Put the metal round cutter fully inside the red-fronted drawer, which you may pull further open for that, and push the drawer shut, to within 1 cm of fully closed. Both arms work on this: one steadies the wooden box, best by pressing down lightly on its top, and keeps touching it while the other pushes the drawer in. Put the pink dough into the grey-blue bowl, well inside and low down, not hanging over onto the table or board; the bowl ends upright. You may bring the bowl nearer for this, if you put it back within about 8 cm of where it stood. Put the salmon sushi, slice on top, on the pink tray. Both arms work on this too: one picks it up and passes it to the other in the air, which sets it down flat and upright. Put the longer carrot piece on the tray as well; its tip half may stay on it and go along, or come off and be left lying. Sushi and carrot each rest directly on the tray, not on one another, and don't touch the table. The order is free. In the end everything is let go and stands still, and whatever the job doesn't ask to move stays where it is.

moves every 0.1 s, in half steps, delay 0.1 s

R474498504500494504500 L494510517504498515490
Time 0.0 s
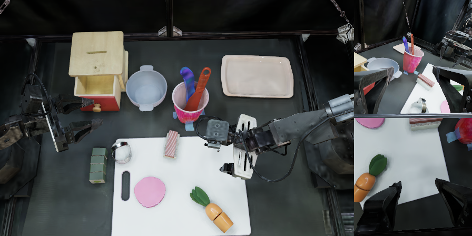C566 R531706315461592508517499598063 L453680336590516540457526587063

R448498508499486508500 L490520537510496531490
R407490513497478516495 L488520552511496538485
R381486521495476520495 L491516555509498539490
R365484523494474524494 L491516553505502537485
R363482522493474525500 L491514553503504538489
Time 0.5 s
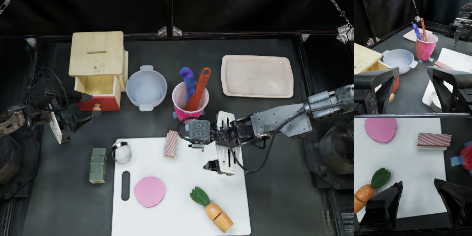C566 R514707317453588499498500600057 L449687345582538542453504588040

R361482521493474525495 L491514555503508538484
R363478522493474525500 L493516556498512539488
R362478524493476525494 L492518558493518534483
R362476524490476526500 L491516559489522530488
R372476522491478525495 L495508555484518517489
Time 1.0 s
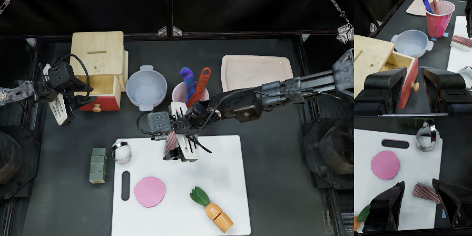C566 R486707321442580483473500596049 L445694357570564532466490593014

R384474520492480523500 L499504546483518510494
R410472515494484517500 L502500536487514505500
R432472511496488514500 L502496529489510500500
R450472508497492512500 L505492524493508497494
R459470508497494512500 L505490522495506498494
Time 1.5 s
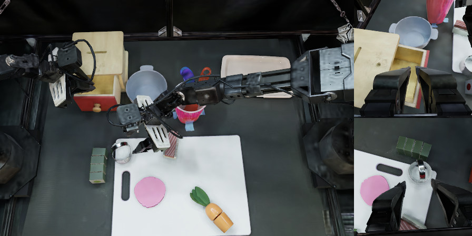C566 R469707324438574473461501592046 L443698363567572517478498598000

R473470507498496510500 L506488516
R483472508499498506500 L506486511
R488470508499500506500 L507484510
R489472506501500507500 L506484511
R489474506499502506500 L508484512
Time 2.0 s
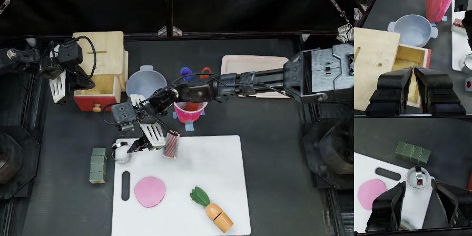C566 R467707324438573471459501591046 L443698364567573514480500598000

R490474507499502506500 L506484511
R490476507 L506488507
R494480504 L503492503
R495482502 L502496501
R497484501 L501496503
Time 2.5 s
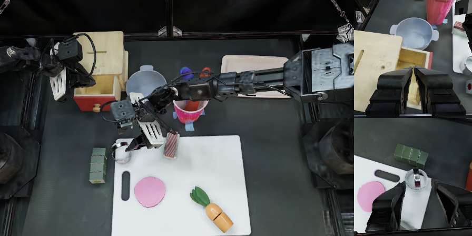C566 R465705325436572472460501592046 L444697365568572515479499598000

R497486501
R497490501
R500494500
hold
hold
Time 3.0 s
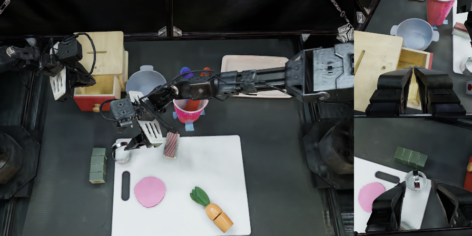C566 R465703325435571472460500592046 L444696365568572515479499598000

hold
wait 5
R489518491500496500493 L502524501
R477534483500492500493 L502548501
R474544480501492498494 L500566496
R479546478500494496500 L498574486
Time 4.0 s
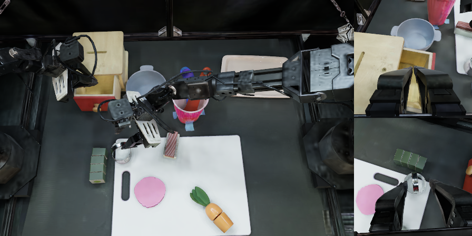C566 R462705325435570471458499591039 L445701367569570516480497598000

R486538476499494497500 L497554472493498501500
R490534478499494497500 L498534460493498501500
R492526483 L498520451
R496518485 L499514449
R499518487499498497463 L499512449
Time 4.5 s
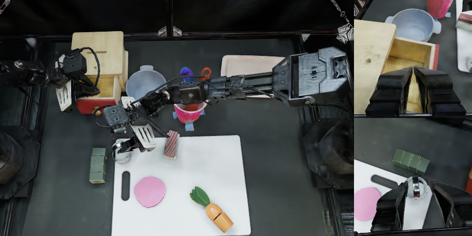C566 R460708323436570470457499590038 L445706362569570517478497598000

R499518487499498497463 L497512453
R499518487499498497477 L496512459
R501520487500498496489 L496512465
R500518489499498497489 L495494478
R502516490499498497489 L491476485
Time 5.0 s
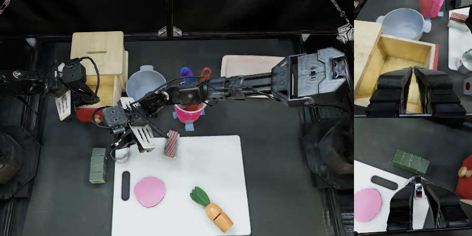C566 R460708322435570470456499590012 L445706356569570517478499597000

R503476493 L490460493
R505434494 L492448503
R504398495 L486446518
R497364501 L482444529
R495390506503500508490 L486464522
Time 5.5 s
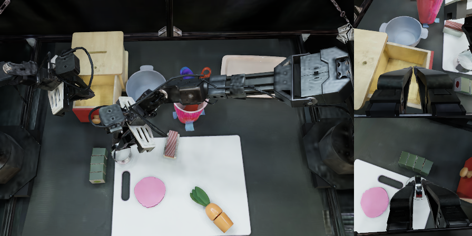C566 R461699321439573468456502590012 L443695358569571515479499598000

R495430506503500508490 L493486510
R498458505
R498464505
R498464505
R496464505
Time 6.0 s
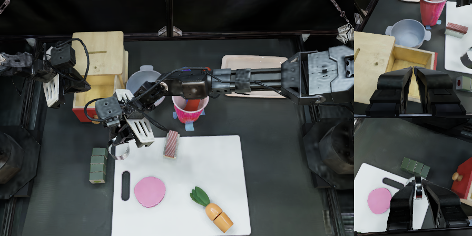C566 R460694321438572468455501589012 L442693359569571516479499598000

R498472505
R498484505
R498492504
hold
hold
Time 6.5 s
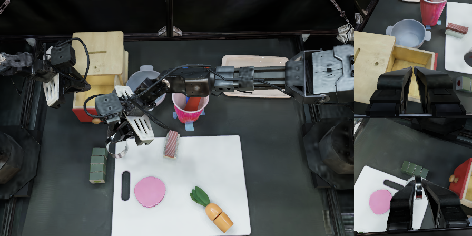C566 R460691321437571469455500589012 L442693359568571516479499598000

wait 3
R490488522498508499490 L498500519
R480474544498518499490 L497500536
R466464581501530498490 L491498568
R456466603501536498490 L488496591
R449482618503540497490 L486494604
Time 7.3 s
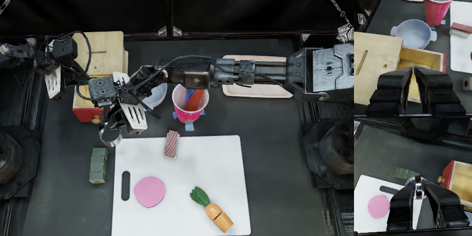C566 R455681331431569478470501595012 L442693369568572515480499598000

R448498621502540495490 L488496604
R445514622502540495490 L488496604
R444520624502540496490 L488494604
R454552602502530496490 L489500594
R467576579502522496490 L488508580
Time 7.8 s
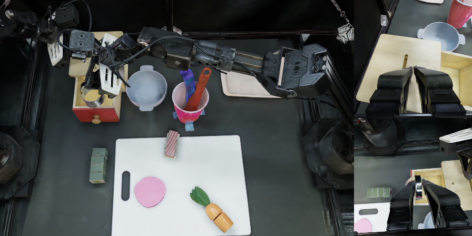C566 R443678356428569500500501600012 L440693391568572515479500598000

R481600542502512495490 L491512549
R491608516 L495512526
R496612498 L497512512
R501618494 L496512509
R501602492 L498512505
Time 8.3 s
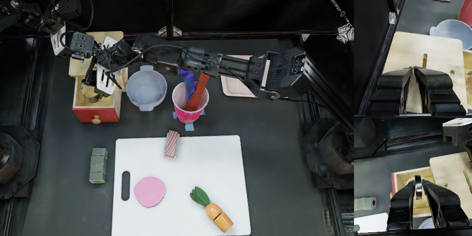C566 R440695362428569505507500600012 L439697397568572514480500598000

R502588490 L497514503
R503568488 L496516500
R506558487 L495520498
R505548489 L492518494
R504540491 L491516491
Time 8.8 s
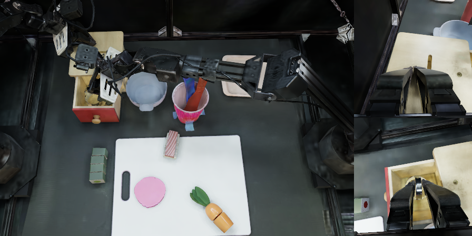C566 R440702362428569505507500600012 L440698399570570516479499598000

R505538489500496496490 L489516491
R505536489500496496490 L489518491
R504536491 L489518491
R503532493 L489516491
R502526495 L487516490
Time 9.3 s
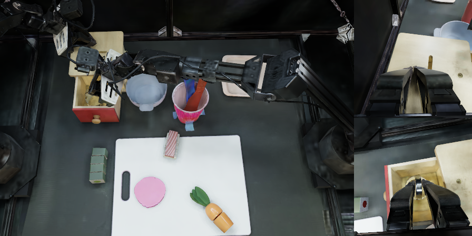C566 R440705361429570504506500600012 L440698399570570516479499598000

R502518495 L487516490
R502508496 L490516489
R501506498 L487516490
L487516490
R502504501 L490516489
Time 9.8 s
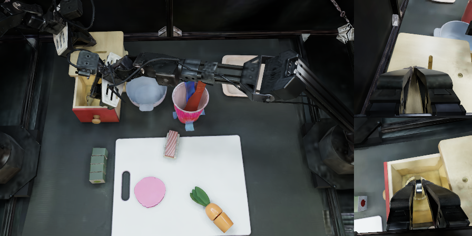C566 R441707361429570504505500600012 L440698399570570516479499598000

R502504501 L487516490
R502504501 L487516490
L490516489
L490516489
L487516490
L487516490
R500500500500500500514 L487516490
R500500500500500500510 L487516490
R500500500500500500507 L490516489
R499496502 L490516489
R499496502 L487516490
R499496502 L487516490
R498474499 L487516490
R499452502 L490516489
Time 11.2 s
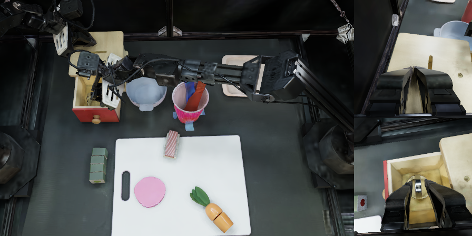C566 R441708360430571503505500600022 L440698399570570516479499598000

R499430482501508503500 L490516489
R499406462502514505500 L487516490
R499416425505522509500 L487516490
R503444401505530509500 L487516490
R504470388507532508492 L490516489
